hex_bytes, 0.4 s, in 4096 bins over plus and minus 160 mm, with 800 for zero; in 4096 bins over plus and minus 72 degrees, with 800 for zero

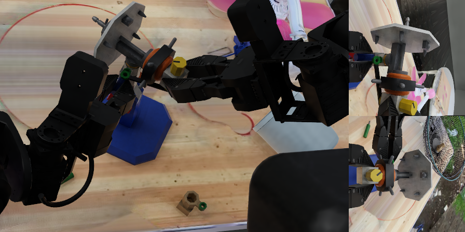R 137 622 449, -57 72 40, 58 0 82, 30. L 49 674 457, 31 50 81, 93 1 -36, 14. Camera 850, 18 84 51, 98 -21 0

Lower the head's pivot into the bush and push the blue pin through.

800800800800800800D627FB805801803808805BE5
